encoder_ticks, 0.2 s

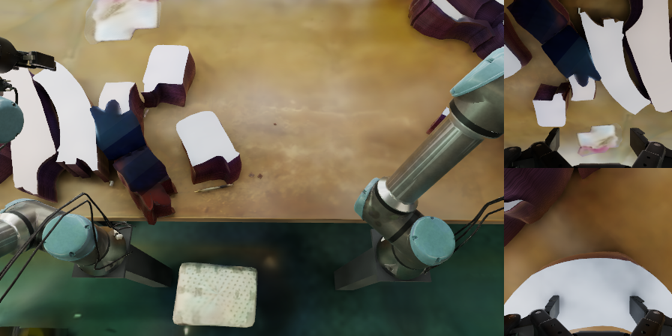R joints 45 -68 101 -123 -90 -92, 513 -796 100, 1 -1 -100, -73 69 -1, 88. L joints 71 -127 111 -103 -81 -15, 371 527 448, 51 -1 -86, 2 100 0, 88. Camera -194 -20 1095, 41 2 -91, 1 -100 -1
2561,1271,3194,643,1026,1005,88,2858,598,3312,879,1125,1878,88

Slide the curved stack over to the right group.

2543,1286,3174,652,1023,989,87,2858,598,3312,879,1125,1878,88
